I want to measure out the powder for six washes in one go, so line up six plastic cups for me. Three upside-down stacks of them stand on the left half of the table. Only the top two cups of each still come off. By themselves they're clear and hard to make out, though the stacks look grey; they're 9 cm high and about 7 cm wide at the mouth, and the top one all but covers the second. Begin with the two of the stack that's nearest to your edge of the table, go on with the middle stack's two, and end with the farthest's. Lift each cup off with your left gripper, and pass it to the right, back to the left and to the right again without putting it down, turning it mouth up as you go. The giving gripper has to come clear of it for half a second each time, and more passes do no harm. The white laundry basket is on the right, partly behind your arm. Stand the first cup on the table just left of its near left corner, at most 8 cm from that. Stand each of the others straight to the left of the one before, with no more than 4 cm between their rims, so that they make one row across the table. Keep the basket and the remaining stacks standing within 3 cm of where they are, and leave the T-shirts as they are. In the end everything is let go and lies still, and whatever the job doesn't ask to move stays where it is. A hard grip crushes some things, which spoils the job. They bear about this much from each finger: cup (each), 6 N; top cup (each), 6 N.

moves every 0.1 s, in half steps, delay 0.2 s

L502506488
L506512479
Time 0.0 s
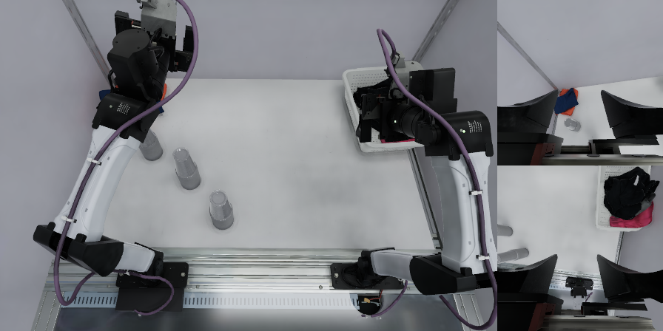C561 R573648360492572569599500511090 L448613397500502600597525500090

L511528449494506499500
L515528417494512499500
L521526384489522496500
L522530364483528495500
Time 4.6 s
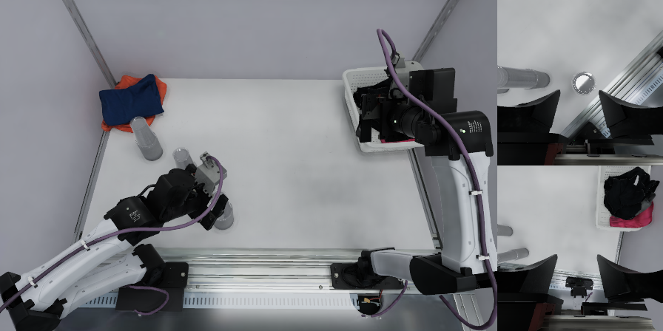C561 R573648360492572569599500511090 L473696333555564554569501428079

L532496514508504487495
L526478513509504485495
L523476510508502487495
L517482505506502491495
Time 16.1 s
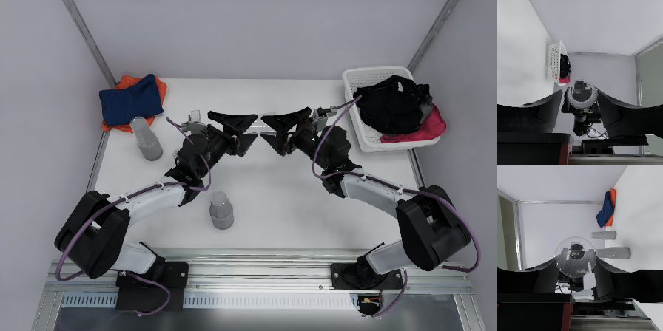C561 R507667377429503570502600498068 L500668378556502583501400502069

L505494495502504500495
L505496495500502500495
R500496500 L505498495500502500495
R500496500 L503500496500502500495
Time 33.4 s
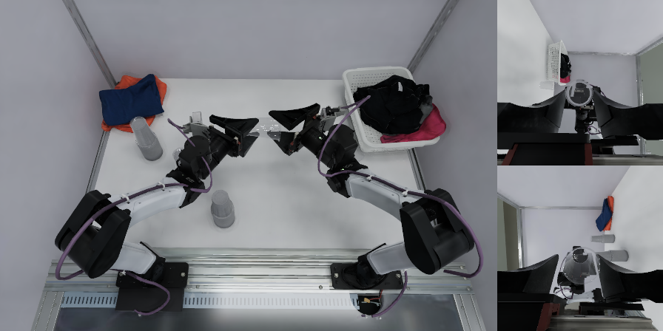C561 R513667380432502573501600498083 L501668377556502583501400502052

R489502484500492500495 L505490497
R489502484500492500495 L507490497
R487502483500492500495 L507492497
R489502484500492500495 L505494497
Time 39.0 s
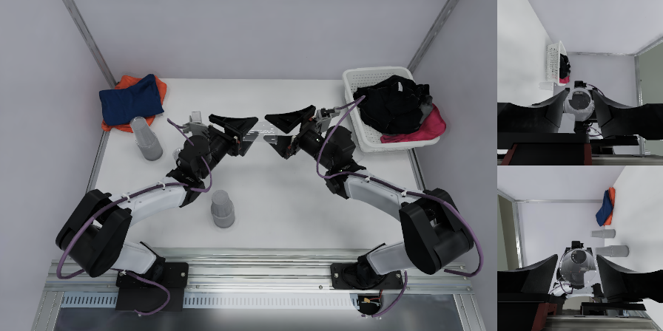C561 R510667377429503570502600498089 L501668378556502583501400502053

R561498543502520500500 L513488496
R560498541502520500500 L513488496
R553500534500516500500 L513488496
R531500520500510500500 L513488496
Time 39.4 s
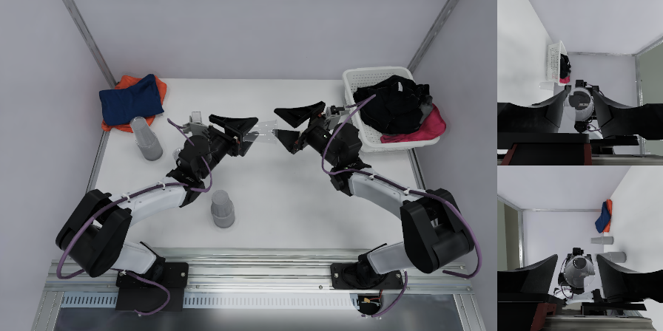C561 R519667383436502576501600498089 L501668378556502583501400502053

R515502509 L513488496
R489502492500496500500 L513486498
R473500481500492500500 L508486499
R453500467500486500495 L506488501
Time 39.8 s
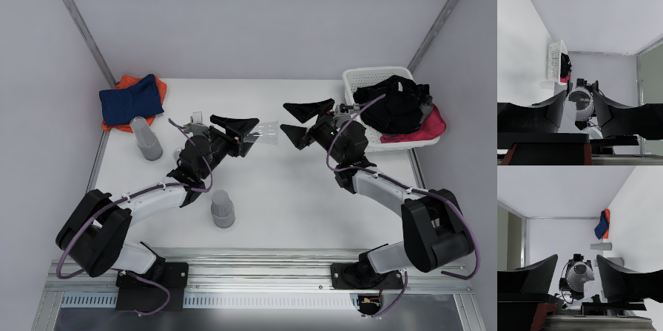C561 R522667386439502579501600498089 L502668377556503582501400502053

R435500454500480500495 L504488501
R437502454500480500495 L504488501
R450502461500482500495 L504488501
R472500477500490500495 L504488501
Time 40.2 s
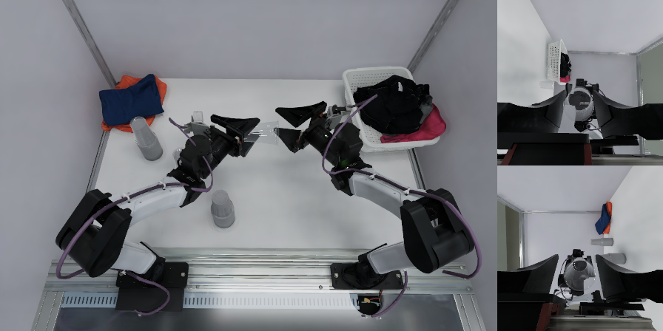C561 R514667380432502574501600498084 L502668377557503582501400502053

R484502485500494500495 L504488501
R491502492500496500495 L504488501
R493502493500496500495 L504490501
R493502493500496500495 L504490501
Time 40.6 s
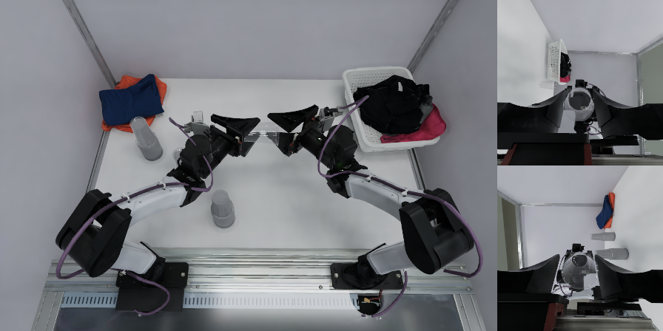C561 R512667378430502572501600498078 L502668377557503582501400502053

R493502493500496500495 L504492499
R493502493500498500495 L502496498
R493502493500498500495
R493502493500498500495
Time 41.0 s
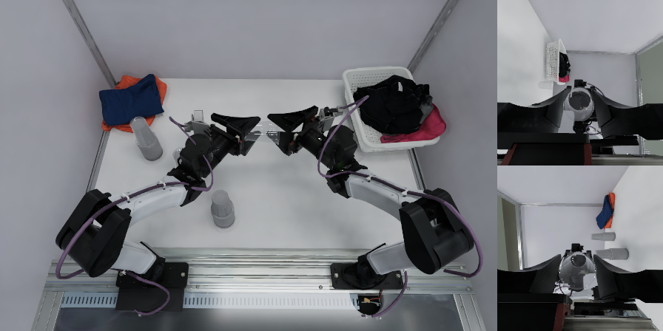C561 R512667378430502572501600498072 L502667377557502582501400502053

R493502493500496500495
R493502493500496500495
R493502493500496500495
R495500495500498500495
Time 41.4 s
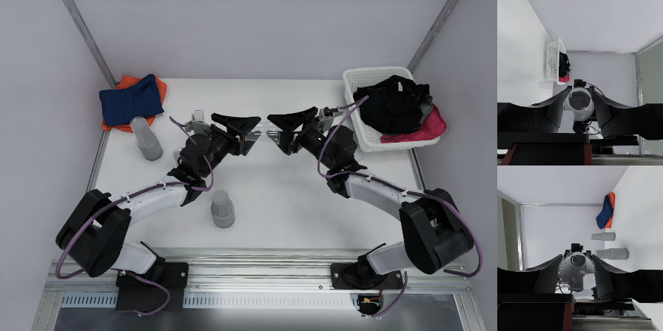C561 R512667378430502572501600498065 L502667377557502582501400501053

R495500495500498500495
R495500495500498500495
R495500495500498500495
R495500495500498500509 L495502503500498500537
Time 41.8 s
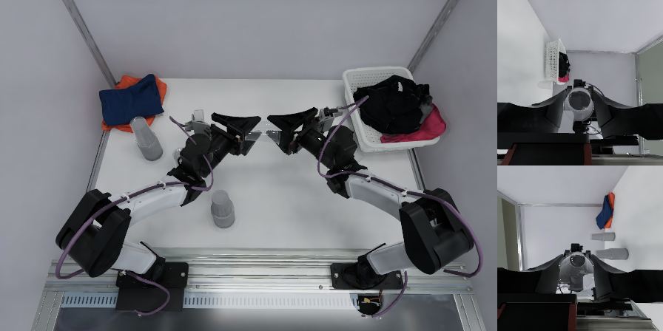C561 R512667378430502572501600498063 L503667377557502582501400501053

R495500495 L493502507500498500537
R496500497 L481502517500494500527
L469502527500490500500
L442502528500490500500
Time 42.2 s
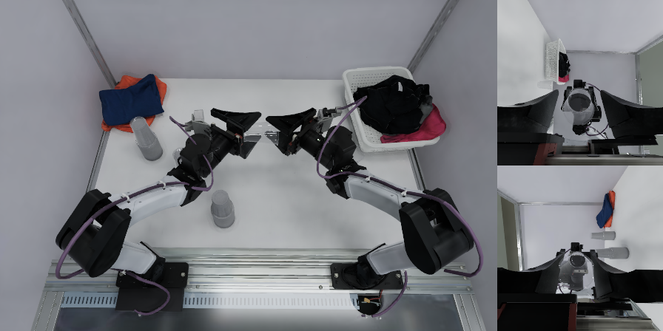C561 R510667377429502571501600498063 L502667377557502582501400501089

L419502530500492502500
R515502505500500498500 L406502512502500521500
R527504507 L407500487505506540500
R553508509499500482500 L417502463508514560500
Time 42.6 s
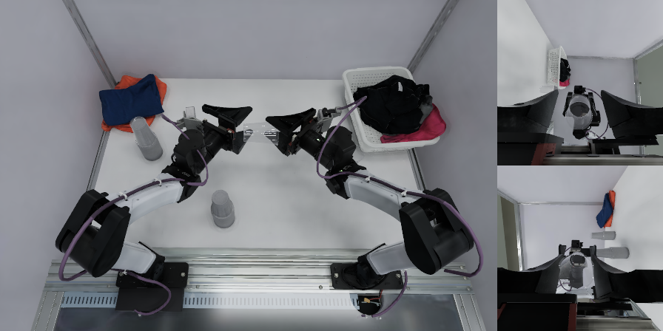C561 R510667377429502571501600498063 L492667384552503585502400502089

R575512513500500467500 L429508453507518572500
R593512513501500447500 L437516454504518580500
R596512511502496433500 L437524456503518584500
R596516511500494421500 L433530454501516587500
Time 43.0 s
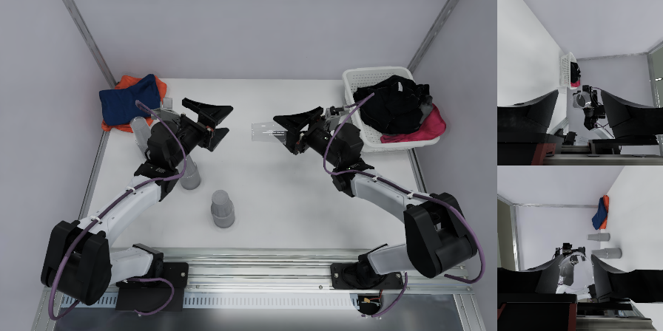C561 R520669380432510573511599497063 L480663379553513584528404496089

R598530507497492414500 L430534451501516587500
R601554502491492411500 L426534448501514587500
R604568496488492408500 L422532447503514588500
R603580494488494408500 L420530449503514588500
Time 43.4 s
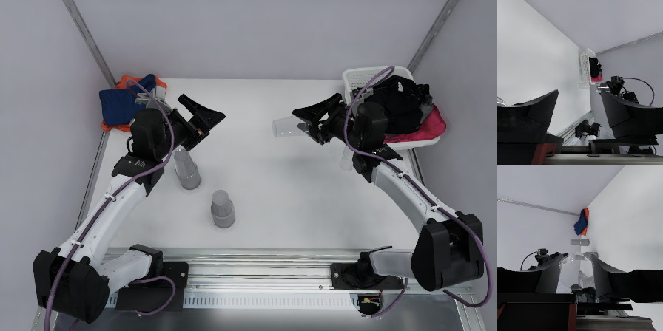C561 R535668384440529574545589501063 L471663374550530581562422491089

R602586498488496408500 L415528452505512588500
R597602501488498408500 L410530458505510588500
R597608503488500406500 L406534459507508589500
R587610503492502407500 L405542463507508589500
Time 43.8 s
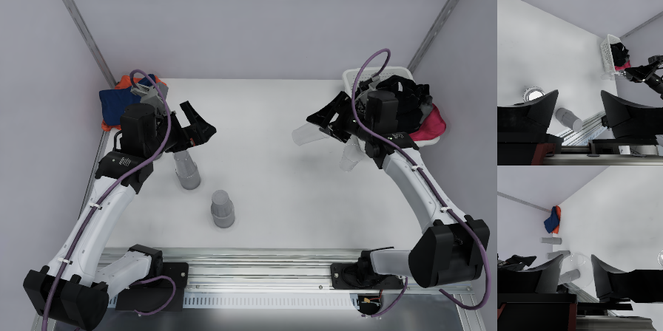C561 R547677385455552572577564501063 L462665367542546578585451483089

R578604506496502408500 L406548469507508589500
R559620500496500408500 L421568486506506570500
R550644495494502408500 L439588501505504552500
R543648498495504428500 L457580504501500531500
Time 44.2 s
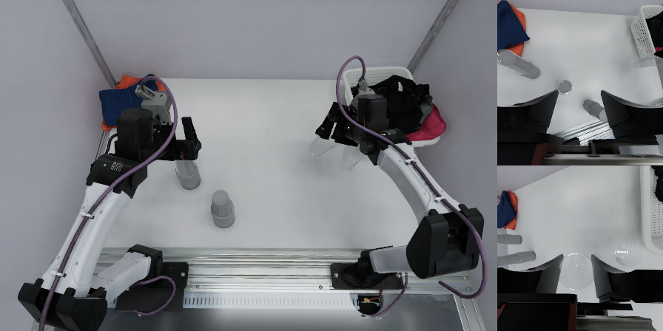C561 R556691385479567571596528502063 L451669363526556579596486477089

R540632505499506451500 L472548509503498519500
R536574515505508472500 L483504517508498510500
R525526521511506486500 L487494518511496504500
R512488523511504496500 L487498514508496503500
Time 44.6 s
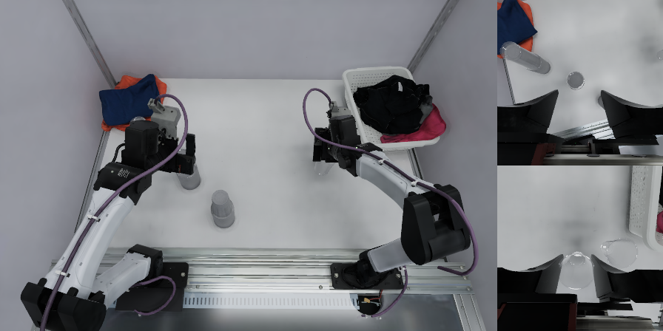C561 R560714382498575566600500502063 L448680361521561576597497475089

R507480518508504499500 L488500512506496503500
R507488507 L488502510506496503500
R509490506 L488502508504496503500
R509490506 L488502508504496503500
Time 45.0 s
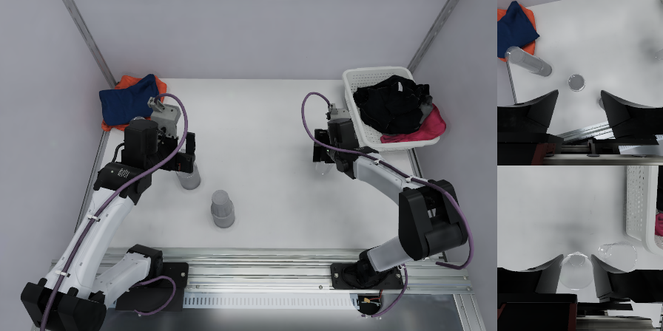C561 R560714384499572570600499502063 L448679362522560577597498474089

R509490506 L488502508504496503500
R509490506 L488502508504496503500
R509490506 L488502508504496503500
R507490505 L488502508504494503500
R507490505 L491502506504496501500
R503490505 L493504505
R503490505 L495506503
R503492505 L496506501
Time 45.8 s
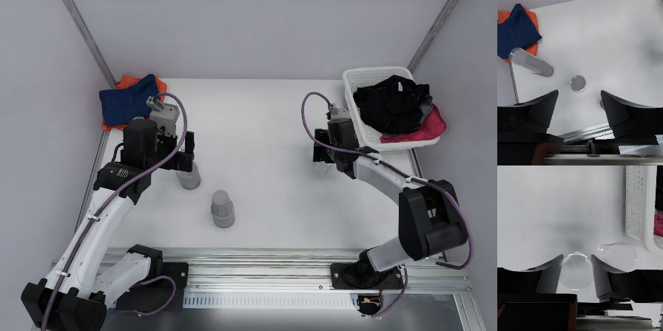C561 R561714384500572570600499502063 L447679363520559578597499475089

R503492505 L498506502
R503492505 L498506500
R503492505 L498506500
R503492505 L498506500
R504494503 L498506500
L498506500
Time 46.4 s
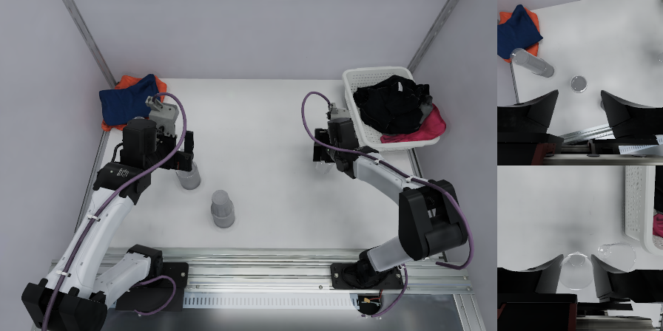C561 R561713385500571570600499501063 L446679363520559578597499476089

R503502496 L498506500
R503502496
R503502496
hold
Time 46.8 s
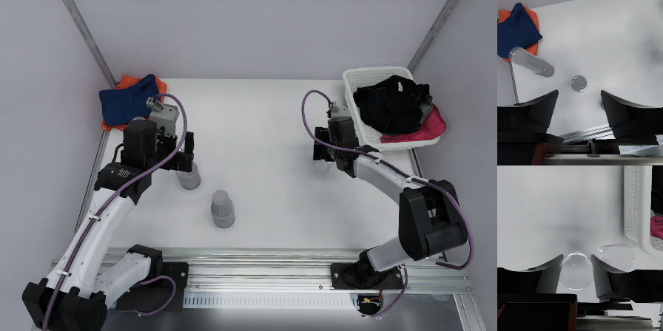C561 R561712385500571570600499501063 L446680363520559578597499476089

hold
hold
hold
hold
hold
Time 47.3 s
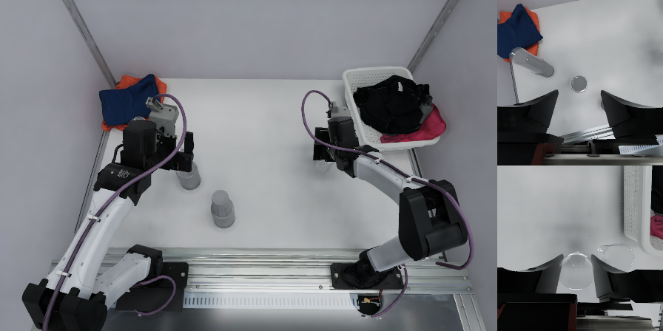C561 R561713385500571570600499501063 L446679363520559579597499476089

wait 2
R503502509 L501510504500500502495
R503504515 L501520506500498502495
R502510525 L501540514500498500495
R500518533 L502556521500498500495
R497532530 L505564529500498500495
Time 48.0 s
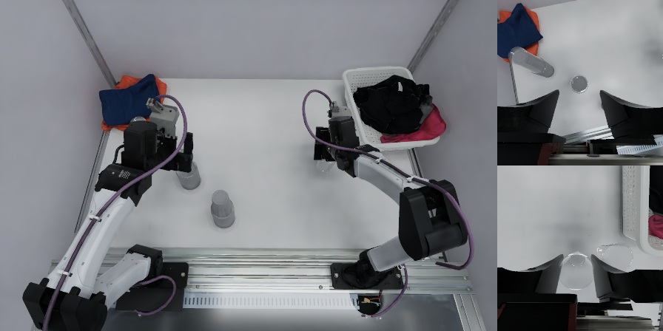C561 R562712386501571570600499500063 L446682364519559578597500476085

R495538528 L508566536502498500495
R494536521 L507560538502498498495
R493534517504494503500 L507554538504498499495
R492528513504494503500 L505530529506500499495
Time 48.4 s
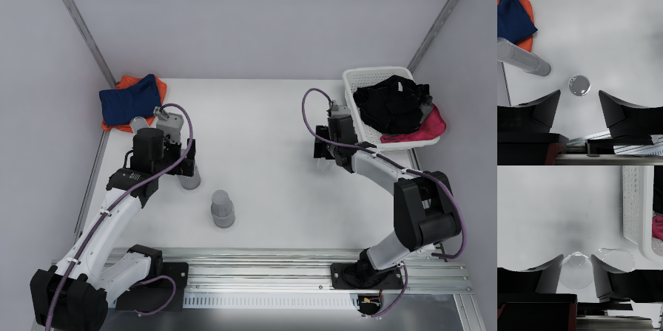C561 R562716389502572569600498499063 L447694366519561577597500477078

R493524505502494502500 L504510523507500497495
R492526499500494502514 L503496517507500497495
R493528493498494502513 L504494513504500499495
R492530490496496501510 L503498507502500500495
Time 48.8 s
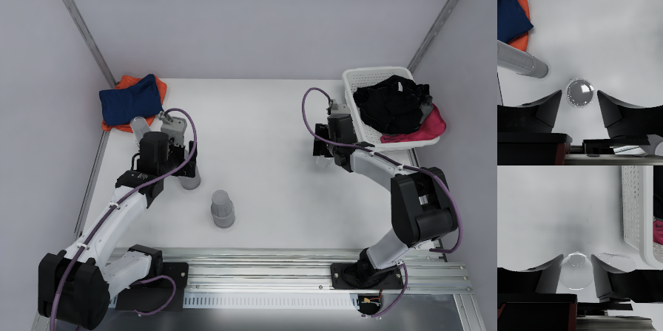C561 R562716391502570571600498499066 L447698369518559578597500477072

R492532488494496501500 L503502505500500500495
R492520488494496501500 L504504503498500500495
R492506488494496501500 L504504503498500500495
R492482486494496501500 L504504501498500500495
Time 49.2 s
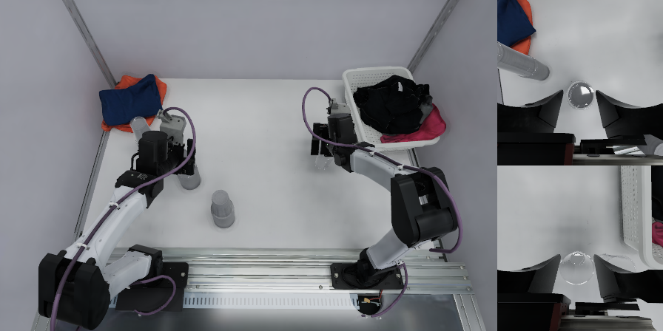C561 R562716392502569572600499499076 L447697370518558579597500477066

R492456486494496501500 L504504501498500500495
R489412492499496508500 L504504501498500500495
R487380494501496514500 L502506502498500500495
R477384490504498537513 L502504502498500500495
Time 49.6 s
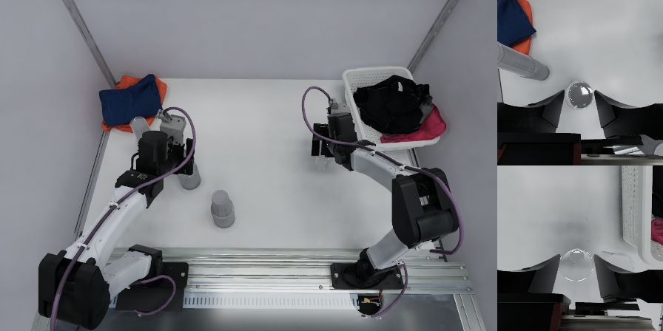C561 R562714390502572570600498499076 L447697370518558579597500477060

R471406483500498557513 L502504502498500500495
R460438475495500572510 L504506501498500500509
R444450474492498580500 L504506501
R425446478495496586500 L502492500
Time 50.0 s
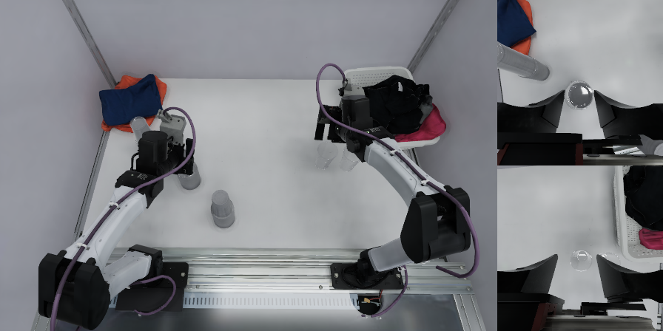C561 R562693391491566575599516497088 L447697370518558579597500477059

R414436481500496589500 L500480498
R411432484502496592500 L501456496
R409434486506496592500 L501434494
R407446485504496592500 L500408498
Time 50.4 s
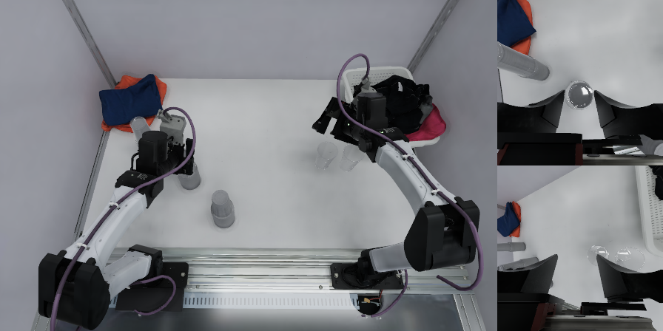C561 R555686390472561574588547495088 L447697369518559579597500477059

R407452485504496592500 L501398496
R407446487506498592500 L503382492496500497500
R405438487510498593500 L508374489495500495500
R399432484512496592500 L532396490488498474500
